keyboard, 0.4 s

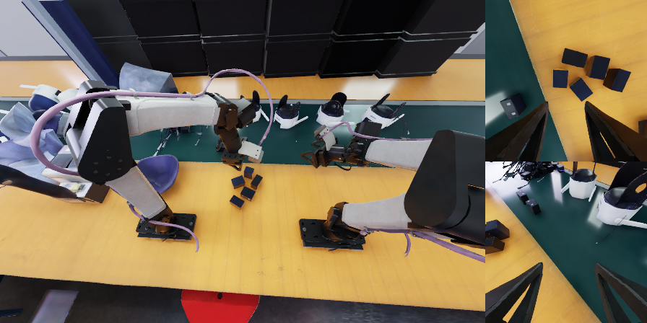R 257 493 373, -57 58 58, 72 1 70, 72. L -19 483 310, 22 97 -9, -30 -2 -95, 51. Camera 594, -2 84 55, 100 3 0

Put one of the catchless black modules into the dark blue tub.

R> d17 r1 s4 i1 q3 j1 L> d13 f7 s3 i1 e3 j2
